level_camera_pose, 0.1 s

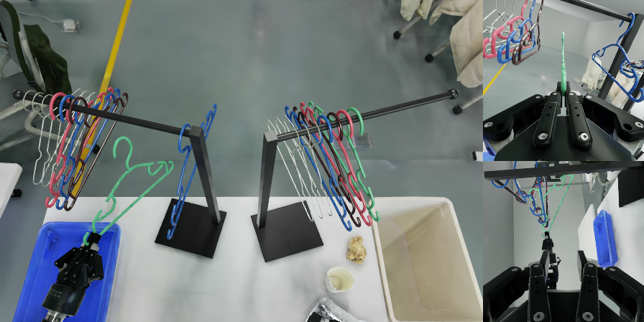R 156 880 62, -86 4 51, 0 100 -9, 39. L -357 801 232, 28 -1 96, 93 -25 -28, 6. Camera 1223, -1 88 48, 100 1 0
R539720265414504551500600491039 L411700308528499596593475472006

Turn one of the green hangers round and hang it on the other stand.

R539720265414504551500600491040 L410705301533507594588462472000
